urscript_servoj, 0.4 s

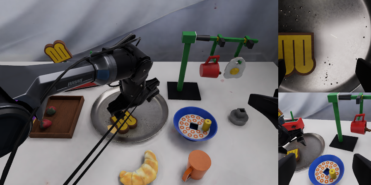R joints -25 54 -24 82 57 -92, 268 -253 242, 82 47 -33, 41 -88 -24, 75. L joints -43 128 -104 13 58 -80, 410 11 70, 31 1 -95, 55 -82 17, 93. Camera 17 -5 497, 73 0 -68, -1 -100 -1
servoj([-0.4412, 0.9471, -0.4186, 1.4240, 0.9943, -1.6029]) # right
rq_move(62) # right
servoj([-0.7480, 2.2318, -1.8112, 0.2275, 1.0058, -1.4041]) # left
rq_move(17) # left

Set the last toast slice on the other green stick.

rq_move(60) # right
servoj([-0.7635, 2.2464, -1.8077, 0.3449, 1.1565, -1.4413]) # left
rq_move(15) # left
